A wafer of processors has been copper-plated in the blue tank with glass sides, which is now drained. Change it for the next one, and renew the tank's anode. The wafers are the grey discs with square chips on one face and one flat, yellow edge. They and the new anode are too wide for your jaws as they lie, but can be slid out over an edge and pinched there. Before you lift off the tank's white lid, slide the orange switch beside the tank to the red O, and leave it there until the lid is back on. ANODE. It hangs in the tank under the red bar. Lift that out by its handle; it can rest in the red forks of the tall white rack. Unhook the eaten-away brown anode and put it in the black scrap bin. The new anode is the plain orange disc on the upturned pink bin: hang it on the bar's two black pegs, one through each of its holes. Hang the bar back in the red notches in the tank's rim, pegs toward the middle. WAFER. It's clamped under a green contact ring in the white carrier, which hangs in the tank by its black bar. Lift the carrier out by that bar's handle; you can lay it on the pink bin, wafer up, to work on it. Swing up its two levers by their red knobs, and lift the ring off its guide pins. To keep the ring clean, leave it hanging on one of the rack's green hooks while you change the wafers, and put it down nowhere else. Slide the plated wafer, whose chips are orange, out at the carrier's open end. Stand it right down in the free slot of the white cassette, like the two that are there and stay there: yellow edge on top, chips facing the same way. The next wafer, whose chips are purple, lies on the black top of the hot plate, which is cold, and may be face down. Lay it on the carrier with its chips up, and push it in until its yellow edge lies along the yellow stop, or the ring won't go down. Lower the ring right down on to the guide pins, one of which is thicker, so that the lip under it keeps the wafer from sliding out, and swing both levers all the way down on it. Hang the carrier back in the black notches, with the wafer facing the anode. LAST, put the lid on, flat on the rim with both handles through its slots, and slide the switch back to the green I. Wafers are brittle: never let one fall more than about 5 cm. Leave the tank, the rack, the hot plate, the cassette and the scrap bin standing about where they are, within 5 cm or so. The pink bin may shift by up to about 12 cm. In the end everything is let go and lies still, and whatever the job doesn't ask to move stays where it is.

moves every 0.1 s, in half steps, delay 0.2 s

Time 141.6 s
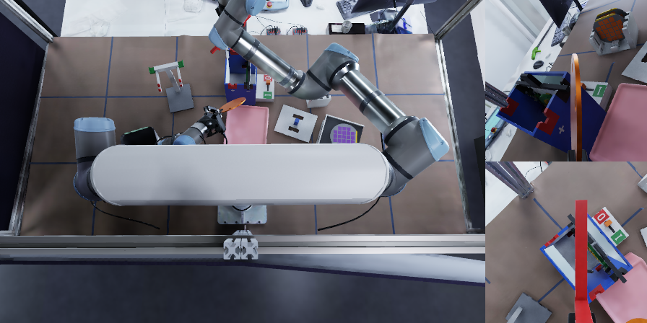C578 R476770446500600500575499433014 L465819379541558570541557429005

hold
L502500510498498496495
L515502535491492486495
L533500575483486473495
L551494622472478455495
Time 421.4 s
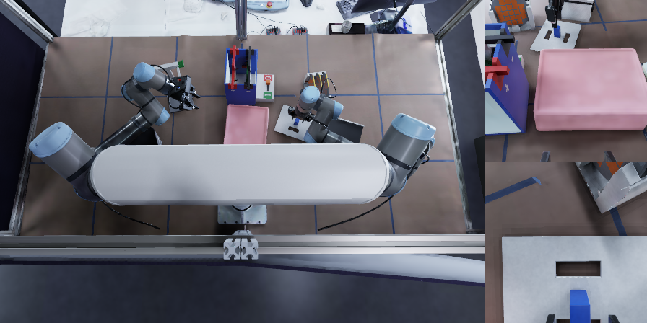C578 R564882392500600500594500465053 L436828392557582495491500400052

R500524500500498500510
R498528498500498500510
R498528498
R498528498
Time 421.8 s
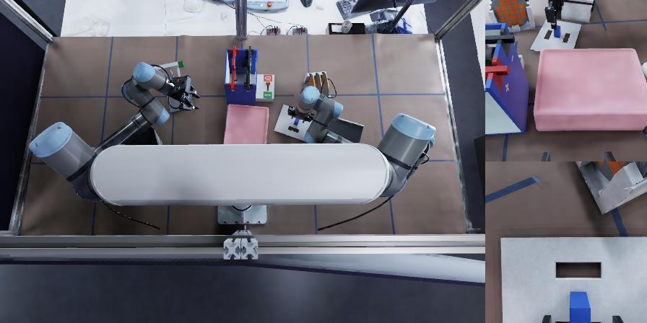C578 R564884392500600500594500465061 L436828392557582495491500400052

R500524498
R500522498
R500520498
R500518498
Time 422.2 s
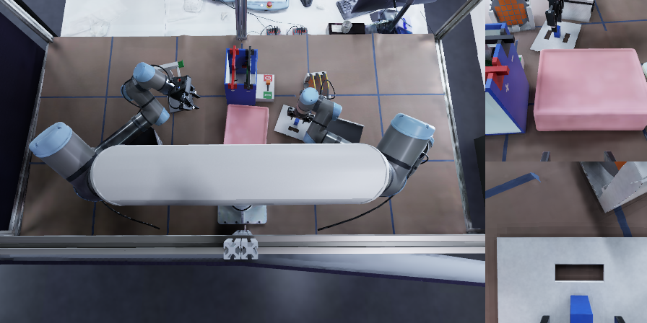C578 R564887392500600500594500466063 L436828392557582495491500400052

R500516498
R498516498
R498514498
R498512498
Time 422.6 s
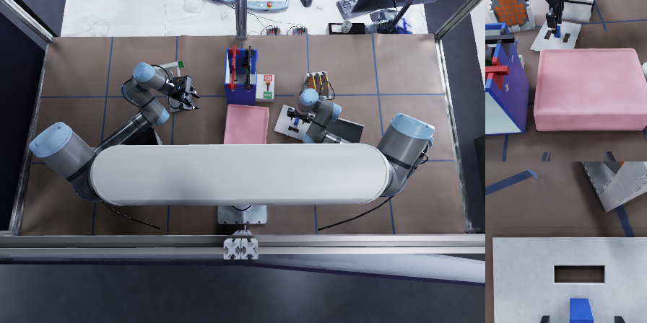C578 R564889392500600500594500466063 L436828392557582495491500400052

R498512498
R500510498
R500510498
R500510498
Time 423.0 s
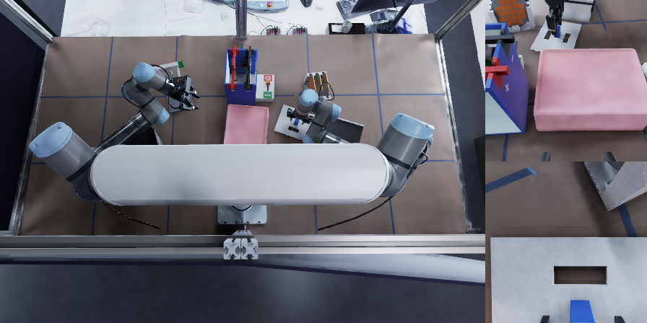C578 R564891392500600500594500466063 L436828392557582495491500400052

R500510498
R500510498
R500510498
R498510500
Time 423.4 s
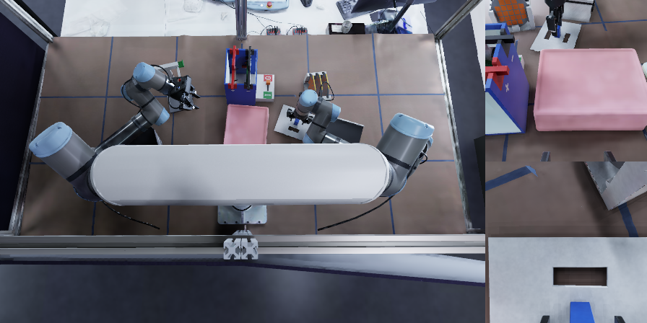C578 R564892392500600500594500466063 L436828392557582495491500400052

R498510500
R498510498
R498508498
R500506498
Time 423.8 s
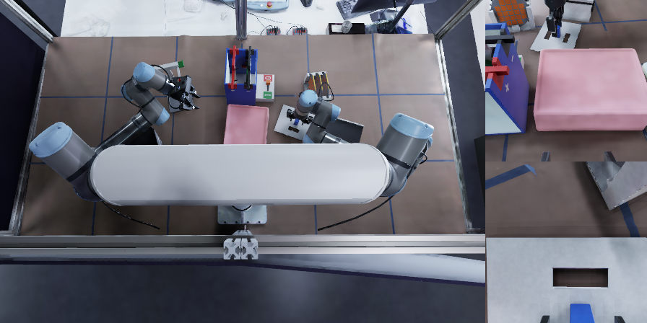C578 R564893392500600500594500466063 L436828392557582495491500400052

R500504498
hold
hold
hold
